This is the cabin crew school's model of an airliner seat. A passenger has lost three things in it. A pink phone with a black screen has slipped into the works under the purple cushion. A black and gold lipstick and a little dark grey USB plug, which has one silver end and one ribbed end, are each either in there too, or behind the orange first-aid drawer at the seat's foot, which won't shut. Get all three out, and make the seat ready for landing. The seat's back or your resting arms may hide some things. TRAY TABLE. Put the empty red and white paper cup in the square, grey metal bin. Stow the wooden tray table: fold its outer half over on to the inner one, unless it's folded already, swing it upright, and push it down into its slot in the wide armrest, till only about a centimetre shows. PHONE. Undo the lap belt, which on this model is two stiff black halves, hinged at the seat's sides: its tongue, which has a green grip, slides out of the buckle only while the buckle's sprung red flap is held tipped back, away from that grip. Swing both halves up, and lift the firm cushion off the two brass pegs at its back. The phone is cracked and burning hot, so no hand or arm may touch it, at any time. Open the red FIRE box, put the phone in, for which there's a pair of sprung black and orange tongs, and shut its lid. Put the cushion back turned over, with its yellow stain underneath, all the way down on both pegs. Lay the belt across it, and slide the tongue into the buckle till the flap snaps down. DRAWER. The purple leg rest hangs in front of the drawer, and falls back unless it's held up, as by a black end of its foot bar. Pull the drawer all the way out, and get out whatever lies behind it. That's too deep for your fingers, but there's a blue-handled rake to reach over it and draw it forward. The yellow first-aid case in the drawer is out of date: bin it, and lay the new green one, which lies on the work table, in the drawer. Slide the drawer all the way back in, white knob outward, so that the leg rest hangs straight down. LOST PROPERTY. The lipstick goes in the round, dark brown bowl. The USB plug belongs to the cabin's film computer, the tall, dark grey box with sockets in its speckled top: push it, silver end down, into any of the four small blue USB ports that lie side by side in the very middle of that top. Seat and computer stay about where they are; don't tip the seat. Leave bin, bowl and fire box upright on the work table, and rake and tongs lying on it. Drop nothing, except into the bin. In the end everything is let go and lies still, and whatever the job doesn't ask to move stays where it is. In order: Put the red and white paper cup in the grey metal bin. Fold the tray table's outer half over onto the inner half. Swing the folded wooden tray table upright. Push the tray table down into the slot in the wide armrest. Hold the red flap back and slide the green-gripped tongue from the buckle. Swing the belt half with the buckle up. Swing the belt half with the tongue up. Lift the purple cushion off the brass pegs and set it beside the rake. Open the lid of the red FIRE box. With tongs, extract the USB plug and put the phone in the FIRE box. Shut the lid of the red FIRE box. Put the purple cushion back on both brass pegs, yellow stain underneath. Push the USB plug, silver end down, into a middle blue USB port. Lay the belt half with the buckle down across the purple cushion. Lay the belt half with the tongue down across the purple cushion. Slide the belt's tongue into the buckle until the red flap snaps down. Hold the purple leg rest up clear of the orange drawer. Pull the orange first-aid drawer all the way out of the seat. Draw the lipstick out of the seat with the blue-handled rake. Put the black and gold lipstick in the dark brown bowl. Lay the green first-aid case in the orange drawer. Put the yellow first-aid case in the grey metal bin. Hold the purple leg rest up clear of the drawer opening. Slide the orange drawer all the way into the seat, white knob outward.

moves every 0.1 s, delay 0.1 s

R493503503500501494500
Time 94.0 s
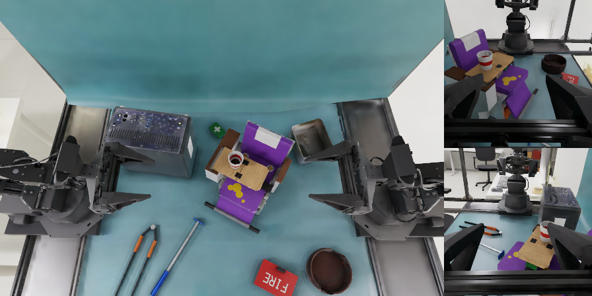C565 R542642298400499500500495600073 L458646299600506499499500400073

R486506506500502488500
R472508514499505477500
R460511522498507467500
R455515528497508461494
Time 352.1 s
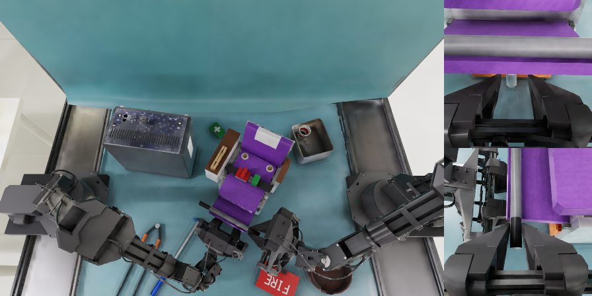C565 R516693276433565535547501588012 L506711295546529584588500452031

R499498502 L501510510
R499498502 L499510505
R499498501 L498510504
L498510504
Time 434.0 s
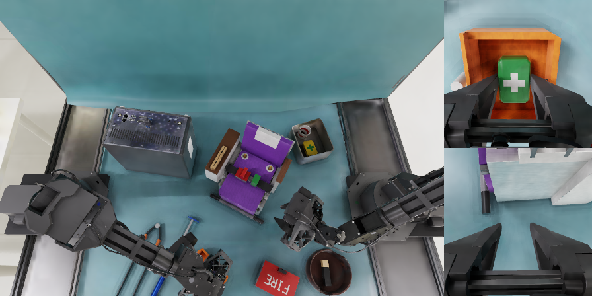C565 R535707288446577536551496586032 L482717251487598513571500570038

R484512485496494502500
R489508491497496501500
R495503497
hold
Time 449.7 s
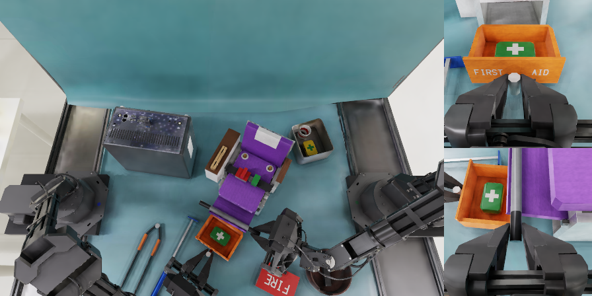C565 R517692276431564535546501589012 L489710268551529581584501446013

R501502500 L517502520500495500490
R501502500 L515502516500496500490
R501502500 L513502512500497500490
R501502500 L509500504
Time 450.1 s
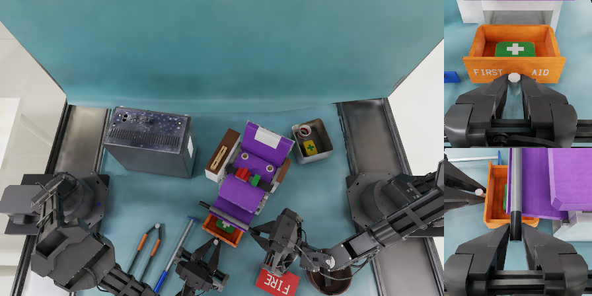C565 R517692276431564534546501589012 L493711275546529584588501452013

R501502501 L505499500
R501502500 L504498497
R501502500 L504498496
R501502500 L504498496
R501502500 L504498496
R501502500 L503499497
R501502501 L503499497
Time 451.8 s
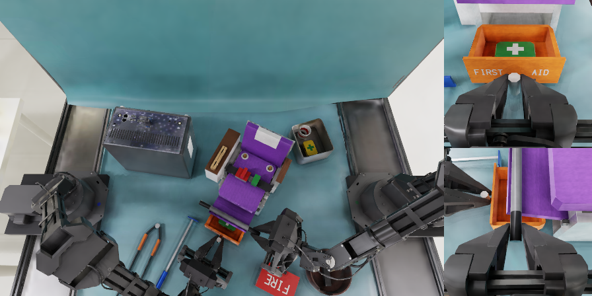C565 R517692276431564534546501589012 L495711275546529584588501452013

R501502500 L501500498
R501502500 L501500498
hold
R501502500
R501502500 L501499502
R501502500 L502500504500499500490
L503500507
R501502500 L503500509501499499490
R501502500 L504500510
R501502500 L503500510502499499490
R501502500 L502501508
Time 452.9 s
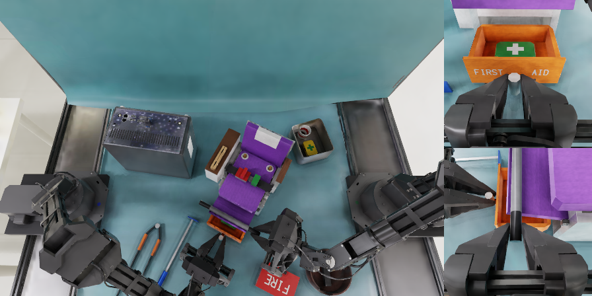C565 R517692276431564534546501589012 L497710277546528585588501452013

R501502500 L502501509
R501502500 L502500509
L502500510
R501502501 L502501511
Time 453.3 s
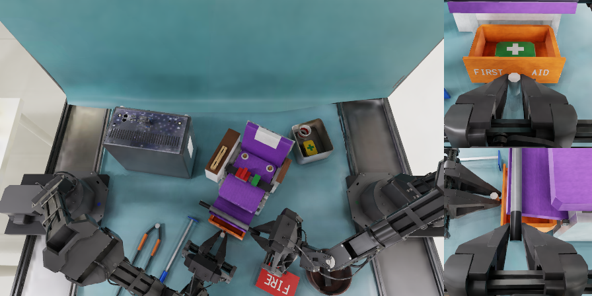C565 R517692276431564534546501589012 L498711279546527585588501452013

R501502500 L502500509
R501502500 L501500510
R501502500 L501501510
L502501511
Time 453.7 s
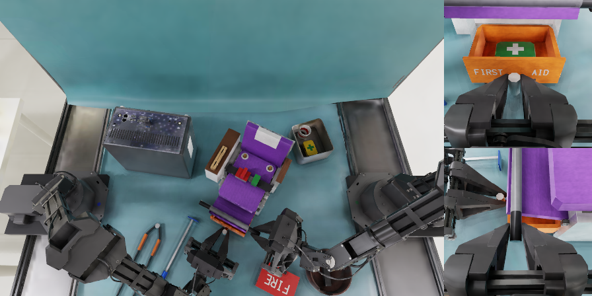C565 R517692276431564534546501589012 L499711281546527585588501452013

R501502501 L502501512
R501502500 L501501510
R501502500 L503501512
R501502500 L503501512
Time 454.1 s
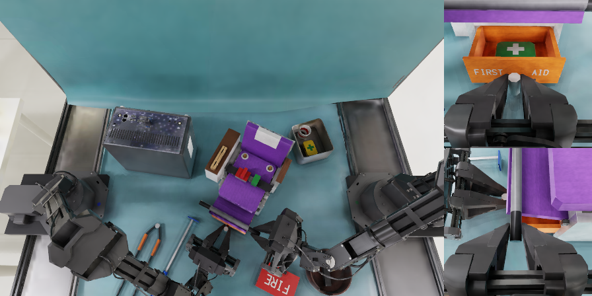C565 R517692276431564534546501589012 L500711284545527585588501453013

R501502501 L502501511
R501502500 L502501511
R501502500 L501501509
R501502500 L501501509
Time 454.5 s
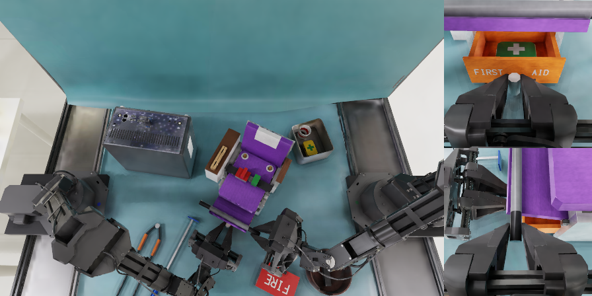C565 R517692276431564534546501589012 L502711286545527585588501453013

R501502500 L501501510
R501502500 L502501510
R501502500 L502502510
L501501509
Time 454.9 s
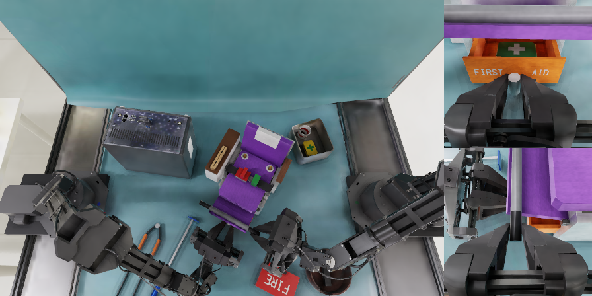C565 R517692276431564534546501589012 L503711289545527585588501453013

R501502500 L502502508
L502502509
R501502500 L502502510
L503502510
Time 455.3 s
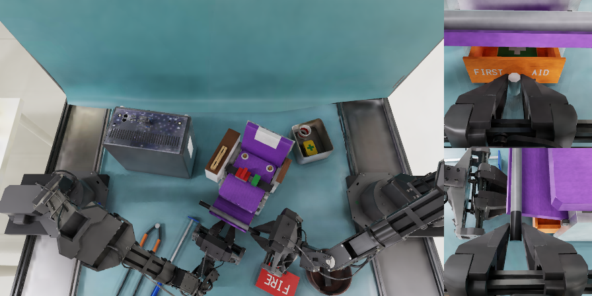C565 R517692276431564534546501589012 L504711291545527585588501453013

R501502500 L502502509
R501502500 L501502508
R501502500 L502502509
R501502500 L501502507
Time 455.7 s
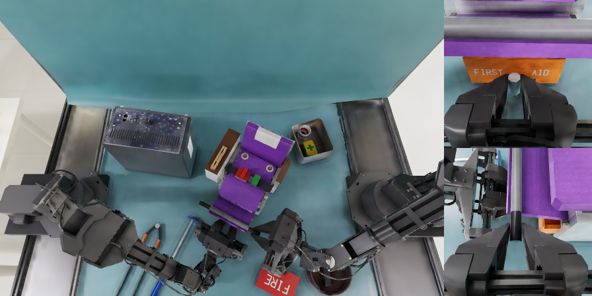C565 R517692276431564534546501589012 L505712293545527585588501453013

L500502505
R501502500 L499501502
L498502502
R501502500 L498502502
R501502500 L498502502
R501502500 L499501502
L498502502
R501502500 L499501502
L498501502
R501502500 L498501502
R501502500 L498501502
R501502500 L499501502
R501502500 L499501502
R501502500
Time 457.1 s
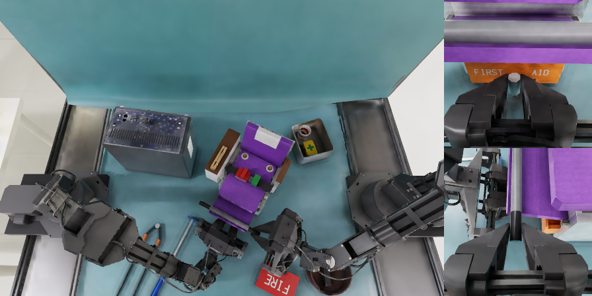C565 R517692276431564534546501589012 L506712294545527585588501453013

L499501502
hold
R501502500 L498501501
R501502500 L498501501
R501502500
R501502500
R501502500
R501502500 L499500501500500500514
L500500500500500500510
L496500493501501500506
R501502500 L492500487
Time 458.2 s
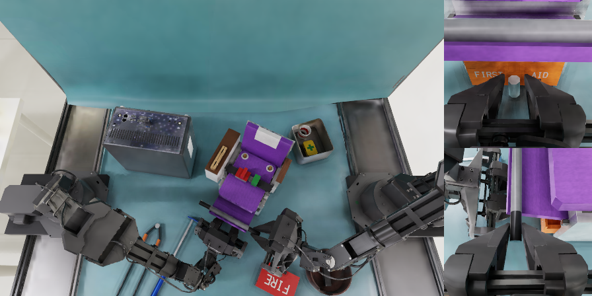C565 R517692276431564534546501589012 L505712294545527585588501453022

L490500483502501499500
R501502500 L490500481
R501502500 L493501486
R501502500 L496502494
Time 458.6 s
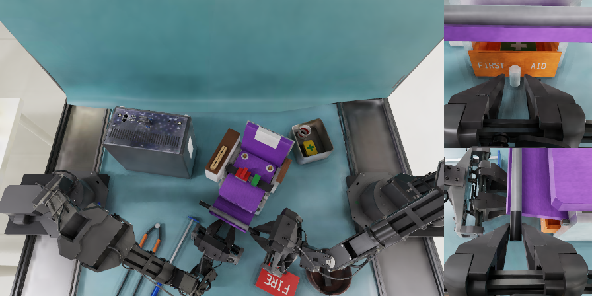C565 R517692276431564534546501589012 L503712289547524585588500452022

L498502498
R501502500 L498501499
L498501499
R501502500 L498501499
hold
R501502500
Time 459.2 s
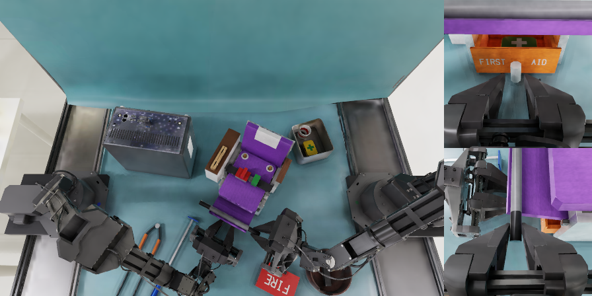C565 R517692276431564534546501589012 L502712289546524585588501452022

hold
hold
hold
hold
L500500500500500500485
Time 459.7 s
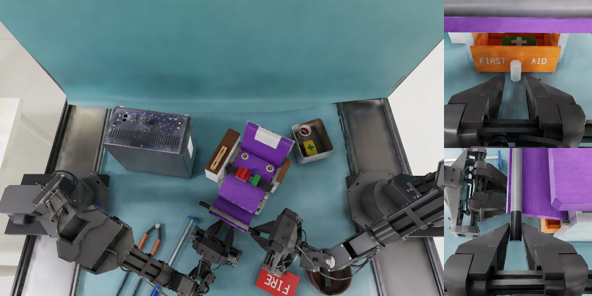C565 R517692276431564534546501589012 L502712289546525585588501452022

R501502500 L500500500500500500485
L502499503500500500494
L503500505
R501502500 L504500507
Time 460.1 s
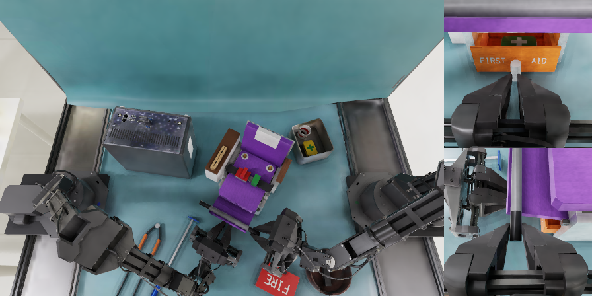C565 R517692276431564534546501589012 L502712289547524585588501452005

L505500509
L505500512
L505500513
L505500511
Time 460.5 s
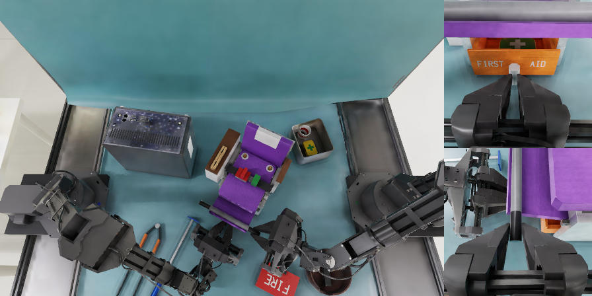C565 R517692276431564534546501589012 L503712291547524585587501451005

L505500510
L505500511
L506500512
L506500513
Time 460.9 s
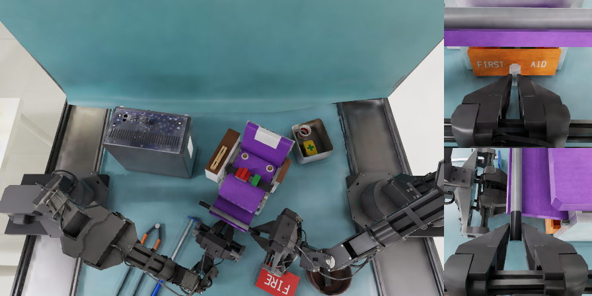C565 R517692276431564534546501589012 L505712293547524585587500451005

L505500512
R501502500 L505499511
L505499511
R501502500 L505500512
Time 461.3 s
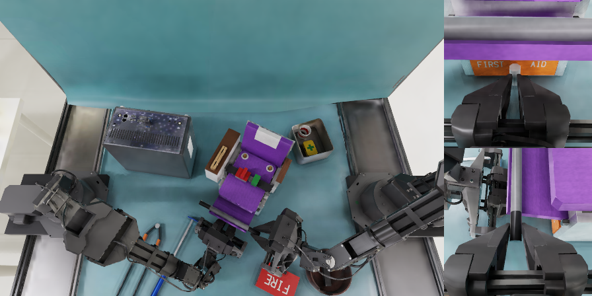C565 R517692276431564534546501589012 L506712295547524585587500451005

R501502500 L506499513
L505500511
L505500511
L505500511
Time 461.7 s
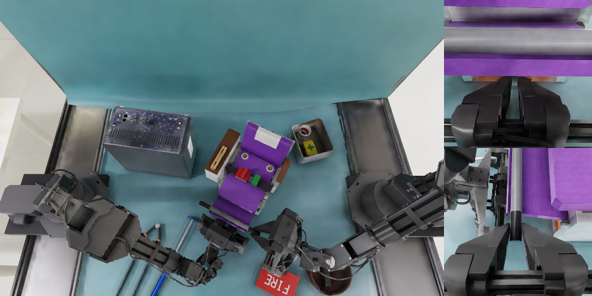C565 R517692276431564534546501589012 L507712298547524585588500452005

R501502500 L505500512
L505500512
R501502500 L505500513
L505499513
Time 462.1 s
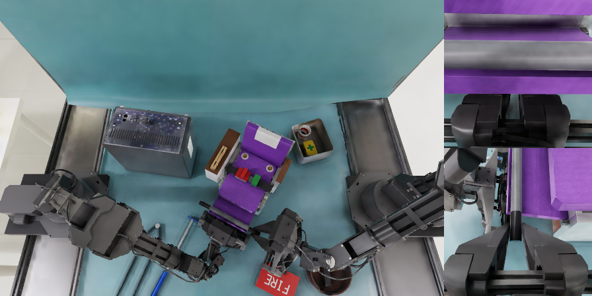C565 R517692276431564534546501589012 L509712300547524585587500452005

L505500513
L504500511
R501502500 L500500500
R501502500 L500500500500500500500
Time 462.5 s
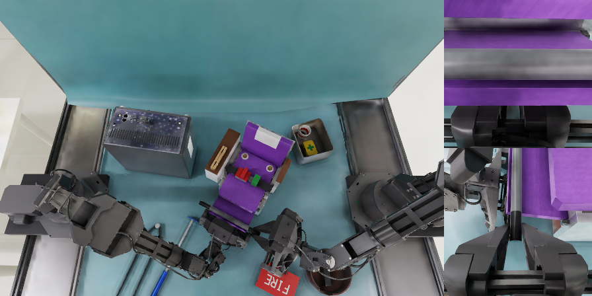C565 R517692276431564534546501589012 L509712301547525585587500451005

hold
L501499502
L502499503
L502500504
L503499506
L504499508
L505500511
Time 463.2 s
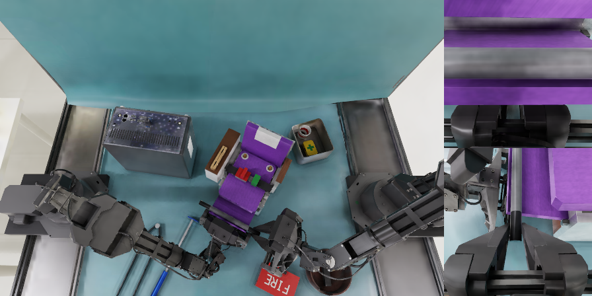C565 R517692276431564534546501589012 L509712301548524584587500451005

L506499514
L506499513
L500500500
R501502500 L500500500
hold
R501502501 L502499501
L502499501
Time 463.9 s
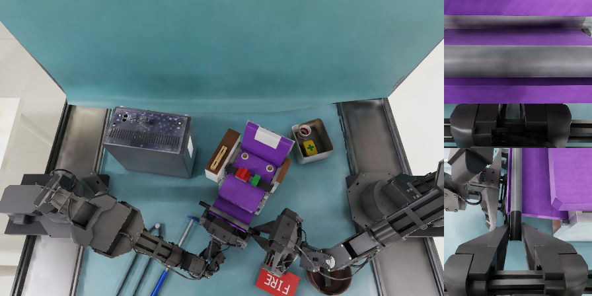C565 R517692276431564534546501589012 L509713301548524585587500451006

L502498502
L502498504
L503498506
L503498509
L503498511
L503498513
L502498514
L502498516
